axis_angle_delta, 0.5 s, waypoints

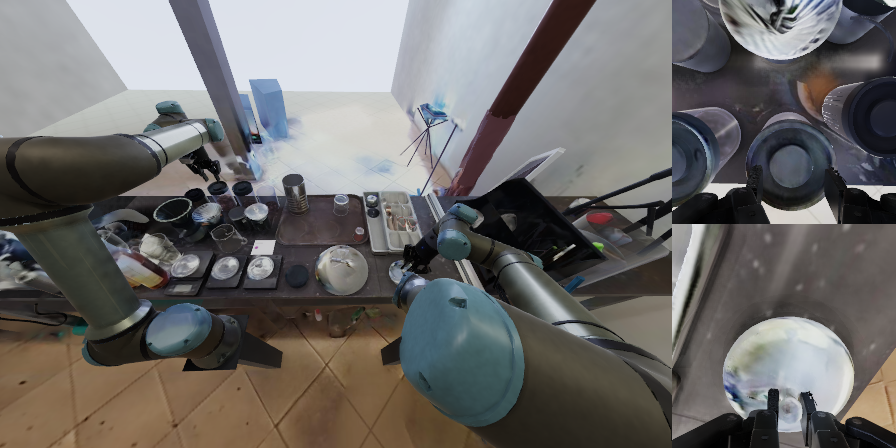R 223 -306 57, -12 32 -94, -94 -34 1, 19. L 654 568 185, 0 0 -100, 0 100 0, 51. Camera -115 -1 755, 64 -3 -77, -3 -100 2

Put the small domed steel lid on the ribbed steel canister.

right position: 0.5 0.6 4.0; rotation: 0.02 -0.04 -1.00 0.6; gripper: 0.0
left gripper: 5.1
